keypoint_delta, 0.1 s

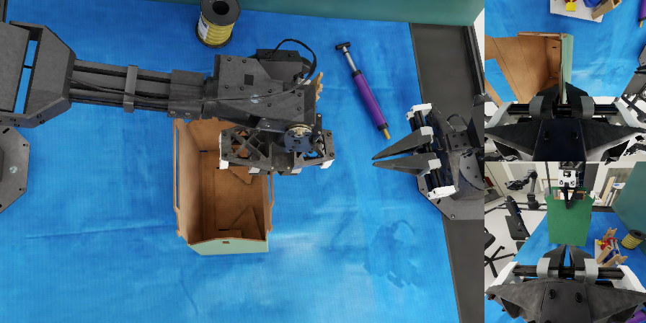R 382 683 240, -95 27 -16, -17 0 99, 2. L 178 663 209, 8 100 0, 100 -8 5, 2. Camera 892, 20 93 30, 98 -21 0

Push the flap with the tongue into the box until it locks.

R500500500499500504501500495 L520495500510497502519498502
